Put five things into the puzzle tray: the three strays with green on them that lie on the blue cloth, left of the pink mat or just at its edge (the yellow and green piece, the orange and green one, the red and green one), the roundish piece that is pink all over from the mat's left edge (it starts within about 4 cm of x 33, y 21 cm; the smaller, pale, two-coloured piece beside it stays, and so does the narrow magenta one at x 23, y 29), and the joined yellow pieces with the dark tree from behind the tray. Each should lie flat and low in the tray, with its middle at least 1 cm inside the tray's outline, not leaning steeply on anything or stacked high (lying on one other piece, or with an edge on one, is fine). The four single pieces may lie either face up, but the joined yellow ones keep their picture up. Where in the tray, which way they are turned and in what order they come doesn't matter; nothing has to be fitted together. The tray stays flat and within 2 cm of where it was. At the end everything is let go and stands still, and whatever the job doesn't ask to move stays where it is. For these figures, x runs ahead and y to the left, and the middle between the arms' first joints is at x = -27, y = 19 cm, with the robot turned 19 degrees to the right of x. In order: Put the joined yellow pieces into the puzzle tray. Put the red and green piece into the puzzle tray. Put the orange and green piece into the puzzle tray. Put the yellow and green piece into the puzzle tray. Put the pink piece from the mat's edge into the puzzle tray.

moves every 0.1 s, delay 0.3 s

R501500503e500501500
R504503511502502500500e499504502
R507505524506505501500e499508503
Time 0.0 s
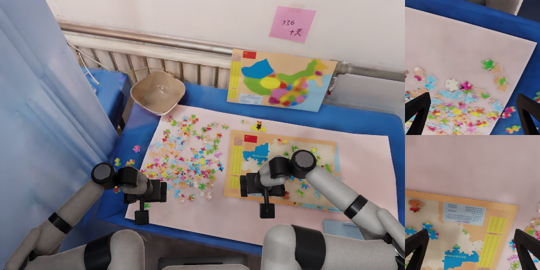C561 R553739329501600497400500500089e614673273 L460749327502600498400502495089e402690266

R510506536509507501500e498511505
R513507547511508501500e496515508
R515508554512509502500e494518511
R517508558513510503500e492520513
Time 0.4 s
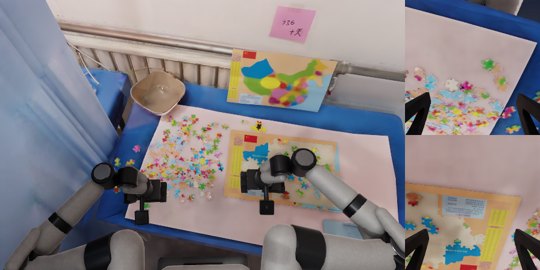C561 R554740335500600502400500503089e613675274 L460749327502600498400502495089e402690266

R519509561514510502500e490521515
R520511562514510501500e488522517
R520511562513510501500e485522520
R519513559513509501500e483521521
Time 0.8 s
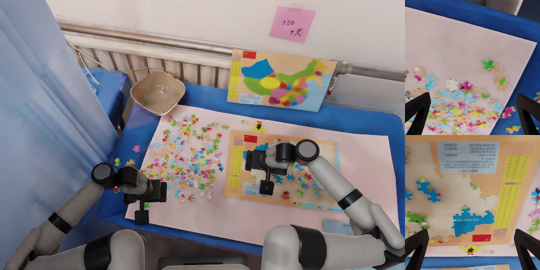C561 R561744361499597523402495517089e610684280 L460749327502600498400502495089e402690266

R517514556512508500500e481520522
R514517551510506499500e478519523
R510518546509505498500e476517524
R506519540508503498500e475514523
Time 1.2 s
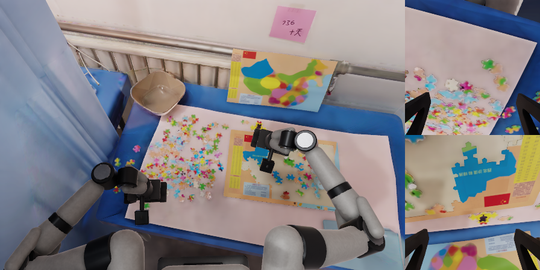C561 R568748383503592539404491527089e604691287 L460749327502600498400502495089e402690266

R501520535506501497500e474511522
R498520530504500496500e474509522
R492518526504498497500e474507520
R490517521503497497500e476505517
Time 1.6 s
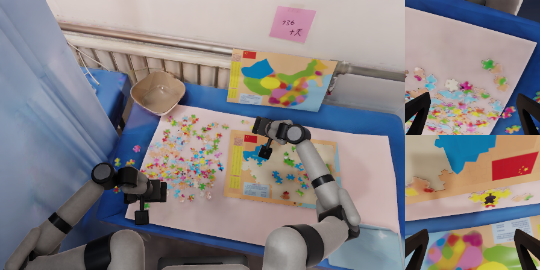C561 R573756403510585551405492532089e593697296 L460749327502600498400502495089e402690266

R490517516501497496500e478503515
R489515512501497496500e480502513
R489511509501497497500e484501510
R493509505e489501507
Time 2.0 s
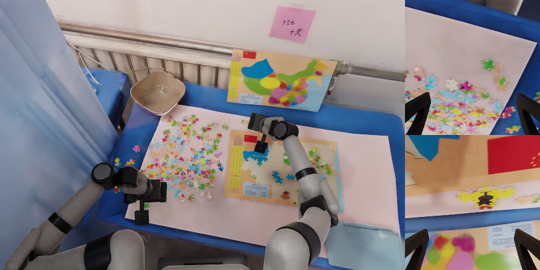C561 R570763412514582555404497528089e583700303 L460749327502600498400502495089e402690266

R498506502500499499500e493501504
R500504500e497500501
R503503499
R503503499
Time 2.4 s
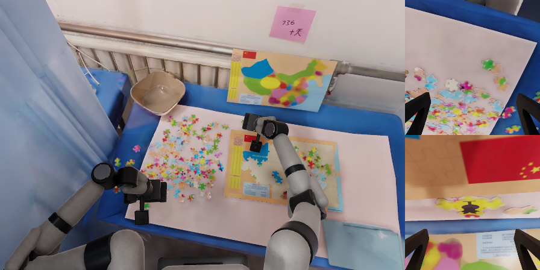C561 R566766415514581557403499525089e578700306 L460749327502600498400502495089e402690266

R503503499
R503503499
R502502499
R501501499
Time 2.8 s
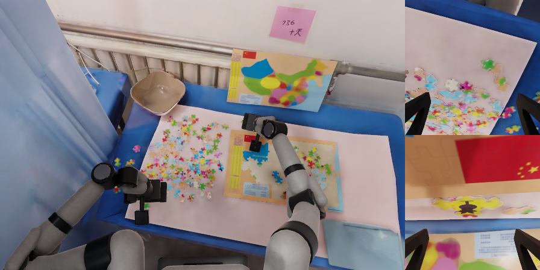C561 R566766415514581557403500524089e578700307 L460749327502600498400502495089e402690266

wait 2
R501502499
R501503498
R501504497
R499505496
R500505496
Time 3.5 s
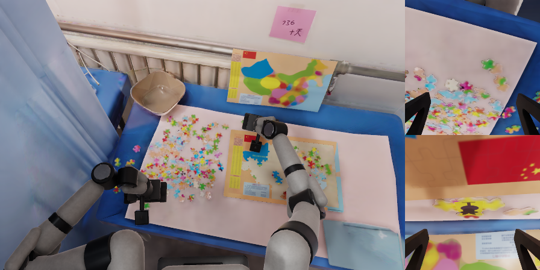C561 R566766415514581557403499525089e578700307 L460749327502600498400502495089e402690266

R502504497
R502505497
R500505497500501500500
R500505496
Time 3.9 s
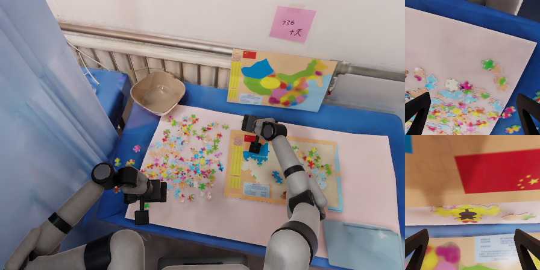C561 R566768414514581557403499525089e578701306 L460749327502600498400502495089e402690266

R501505496
R502505497
R501504498
R501505498
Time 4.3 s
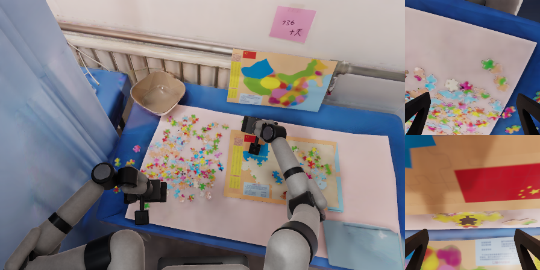C561 R566769413514581557403499525089e578702305 L460749327502600498400502495089e402690266

R500505498
R501507498
R501507498
R499506498
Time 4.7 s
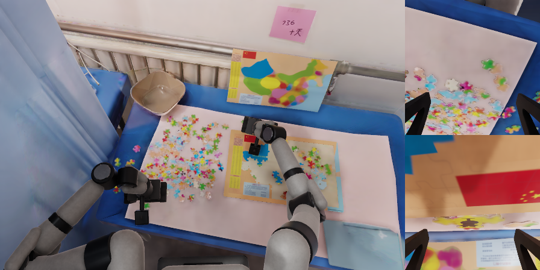C561 R566770413514581558403499525089e578702305 L460749327502600498400502495089e402690266

R497505499
R498506499
R499507498
R498507499
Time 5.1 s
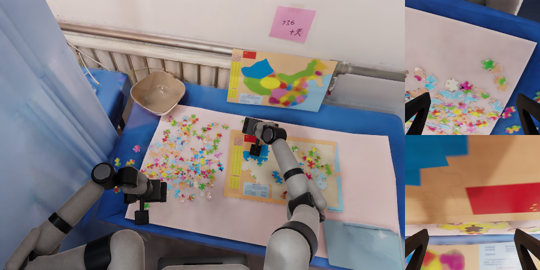C561 R567771413515581557403499526089e578703305 L460749327502600498400502495089e402690266

R498506499
R498508498
R498509497
R500500500500500500500
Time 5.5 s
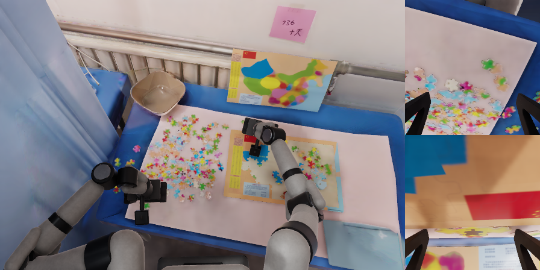C561 R567772414515580558403500526089e577703306 L460749327502600498400502495089e402690266

R500500500
hold
hold
R500502498
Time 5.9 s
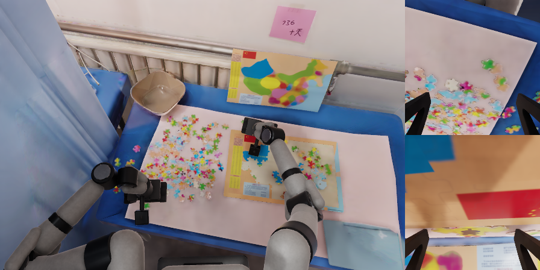C561 R566772414515580558403499525089e577703306 L460749327502600498400502495089e402690266

R500504497
R499505497
R498505497
R498505497
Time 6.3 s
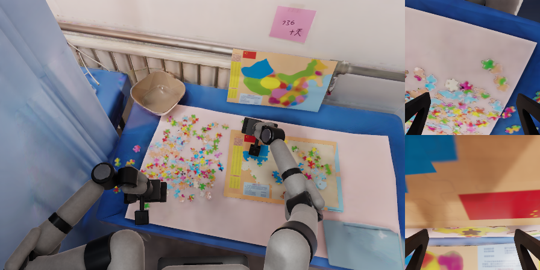C561 R567772414515580558403500526089e577703306 L460749327502600498400502495089e402690266

R498505497
R498505497
R499505497
R498505497
R498505497
R498504497
R499504497
R499505497499499501495
R498505497499499501495
R497504497499499501493
R499504497499499500493
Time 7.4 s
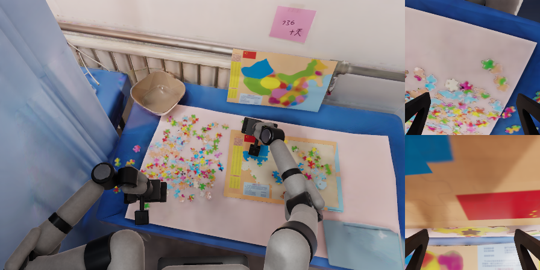C561 R567772414515580559403500526088e577703306 L460749327502600498400502495089e402690266

R499504497499499500493
R497504497499499501493
R497504498500499501493
R497504498500499500493
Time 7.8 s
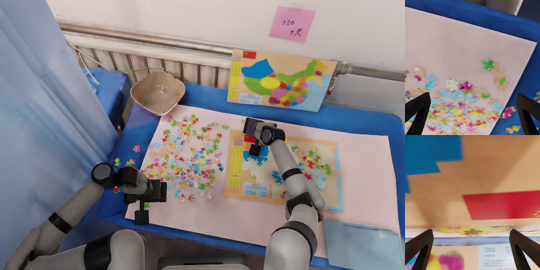C561 R567772414515580559403500526078e577703306 L460749327502600498400502495089e402690266

R497504497499500501493
R497505497499500501493
R498505497499500500495
R497504497499500500495
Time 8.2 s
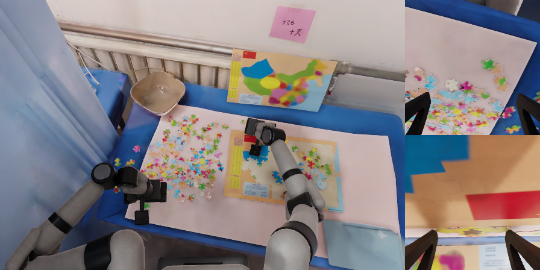C561 R567772414515579559403500526070e577703305 L460749327502600498400502495089e402690266

R497502498499500501506
R497501499
R498498499
R497496500
R500493499
R502490499
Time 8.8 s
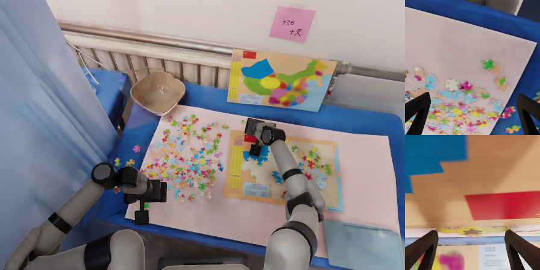C561 R567772414515580559403499526069e577703305 L460749327502600498400502495089e402690266

R503480497500500499506
R508473494
R508480497500500498506
R500500500500500500500
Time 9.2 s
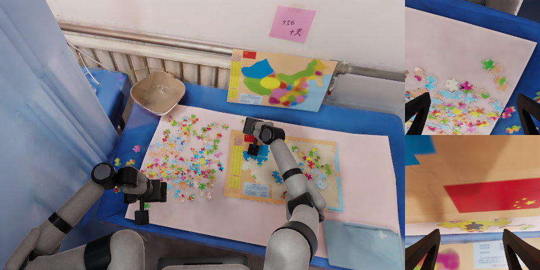C561 R565770413513580558403497525064e578703305 L460749327502600498400502495089e402690266

R500500500500500500506
R501498500
R503494502
R502493503501500499514
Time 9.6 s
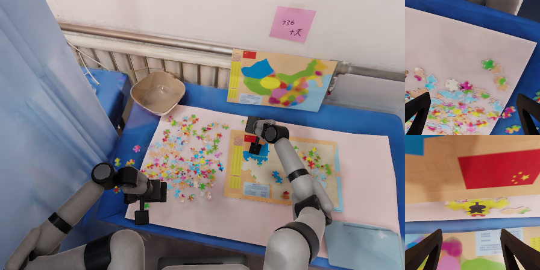C561 R565766412513580558403498525060e582702303 L460749327502600498400502495089e402690266

R502493503
R502494503501500499493
R502494503501500499493
R502494502501500499493
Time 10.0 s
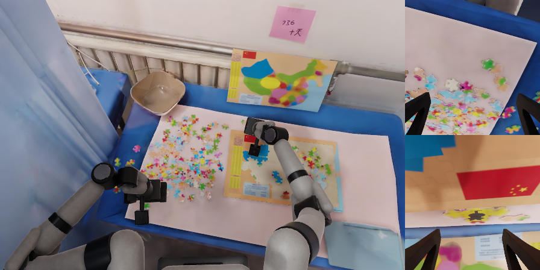C561 R565767411513581558403497525071e582703303 L460749327502600498400502495089e402690266

R502496501
R503498501
R502500500
hold
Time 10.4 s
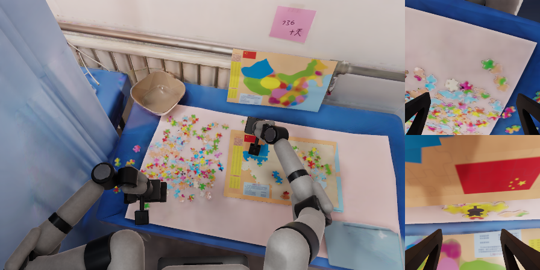C561 R565765412513580558403498525058e582702303 L460749327502600498400502495089e402690266

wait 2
R500502501499500500531
R499504501499500500531
R498505502499499500518
R493503502
